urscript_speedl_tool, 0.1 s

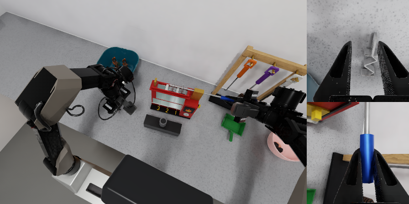R 298 519 256, -51 54 68, 20 -69 70, 15. L -151 631 273, 8 100 1, -61 6 -79, 30. Camera 727, 0 91 42, 100 0 0

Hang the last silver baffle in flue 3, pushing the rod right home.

speedl(in_tool([0.000, 0.000, 0.000, 0.00, 0.00, 0.00]), a=5) # right
rq_move(255) # right
speedl(in_tool([-0.033, 0.024, 0.036, -0.06, -0.19, 0.09]), a=5) # left
rq_move(182) # left
